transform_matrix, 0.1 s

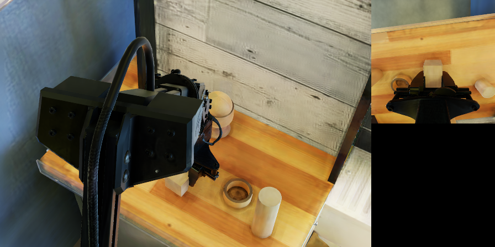R 321 115 42, 0 1 -100, 9 100 0, 29. Camera -15 -104 681, 50 33 -80, 55 -84 0
matrix: -0.996 0.088 -0.001 0.321 0.088 0.996 0.005 0.115 0.002 0.005 -1.000 0.042; gripper: 0.029

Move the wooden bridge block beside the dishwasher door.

matrix: -0.976 0.218 0.018 0.309 0.219 0.976 0.006 0.126 -0.016 0.010 -1.000 0.047; gripper: 0.000
